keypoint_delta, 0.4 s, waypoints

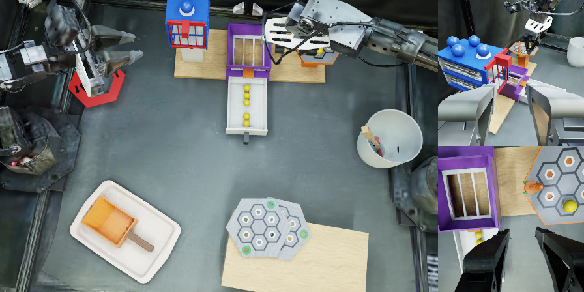R 174 775 459, 3 96 26, 100 -1 -8, 28. L -151 646 393, 87 27 40, 42 0 -91, 29. Camera 916, 1 96 30, 100 -1 0

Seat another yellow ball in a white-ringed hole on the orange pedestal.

R410546473502505479494506480 L500500500502500496498500504
